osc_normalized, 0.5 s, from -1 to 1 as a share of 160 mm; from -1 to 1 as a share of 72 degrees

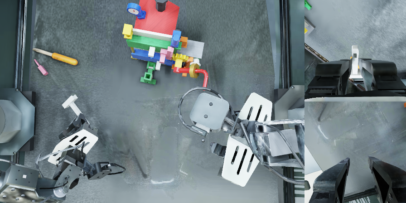R -34 -132 251, -3 26 -97, 89 -43 -14, 31. L 5 201 116, 65 3 -76, -53 73 -44, 9. Camera 2 -2 719, 8 1 -100, -1 -100 -1

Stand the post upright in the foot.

[-0.008, 0.788, 0.155, 0.158, 0.091, -0.449, 0.09, -0.330, -0.560, 0.476, -0.288, -0.294, -0.299, 1.00]
